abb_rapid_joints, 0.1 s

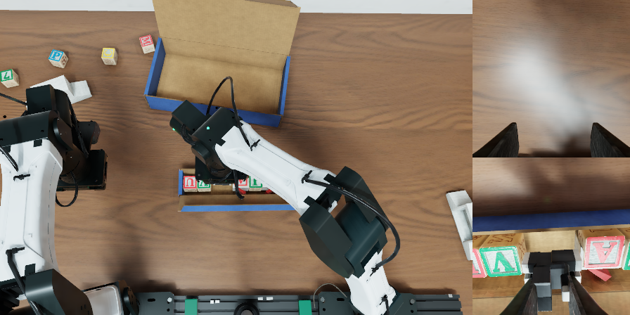R joints 48 122 97 -65 -1 46, 276 52 73, -1 -1 -100, 2 -100 1, 22. L joints 12 84 68 -73 0 11, 243 308 152, 1 1 -100, 4 -100 -1, 49. Camera 40 41 903, 32 -2 -95, 0 -100 2
T_ROB_R: MoveAbsJ [48.4,122.0,97.0,-64.6,-0.5,46.0], vmax, fine, tool0;
T_ROB_R: g_MoveTo 22.1;
T_ROB_L: MoveAbsJ [12.1,83.9,68.0,-72.8,-0.2,11.4], vmax, fine, tool0;
T_ROB_L: g_MoveTo 49.5;

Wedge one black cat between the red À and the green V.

T_ROB_R: MoveAbsJ [48.4,122.2,96.2,-63.6,-0.9,46.1], vmax, fine, tool0;
T_ROB_R: g_MoveTo 9.7;
